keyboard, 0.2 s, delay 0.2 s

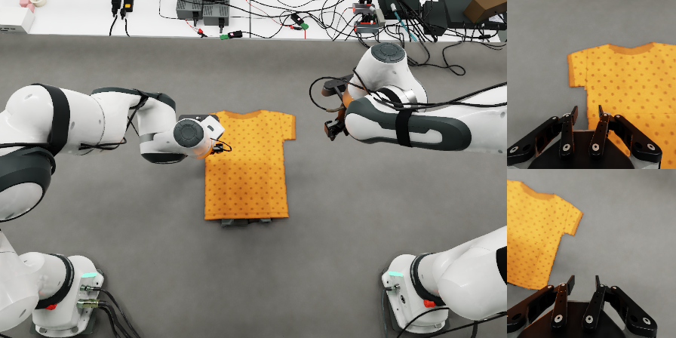R 294 834 470, 0 100 0, 94 0 35, 49. L -144 973 472, -1 95 32, 100 0 4, 49. Camera 1023, 3 92 39, 100 -3 0

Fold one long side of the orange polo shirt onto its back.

L> a1 f4 w1 x1
